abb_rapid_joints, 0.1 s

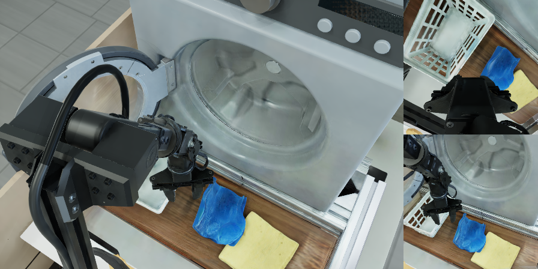R joints 9 9 46 3 33 -29, 231 37 94, 1 0 -100, 60 -80 1, 29. Camera -6 -139 715, 47 28 -84, 51 -86 0
MoveAbsJ [8.9,9.0,45.8,2.7,32.9,-29.1], vmax, fine, tool0;
g_MoveTo 28.5;

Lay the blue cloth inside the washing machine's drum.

MoveAbsJ [5.1,11.8,44.0,2.8,32.1,-22.8], vmax, fine, tool0;
g_MoveTo 34.5;
